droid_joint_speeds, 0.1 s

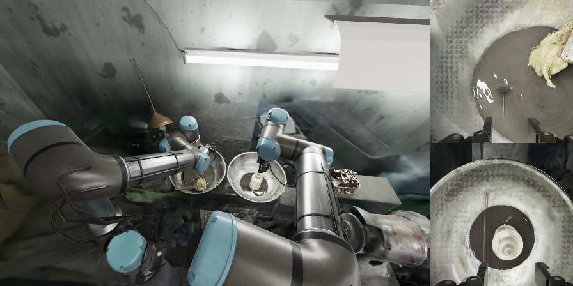R joints 71 -106 120 -104 -90 -108, 390 -242 159, 0 0 -100, -100 2 0, 55. L joints 55 -85 120 -132 -90 -88, 475 81 51, 9 -6 -99, -80 60 -11, 42. Camera -122 -42 847, 68 3 -73, 7 -100 2

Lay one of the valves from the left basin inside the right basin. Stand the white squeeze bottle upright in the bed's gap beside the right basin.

[0.00, 0.00, 0.00, 0.00, 0.00, 0.00, 0.37, -0.01, -0.01, 0.01, -0.01, 0.02, 0.01, 0.52]
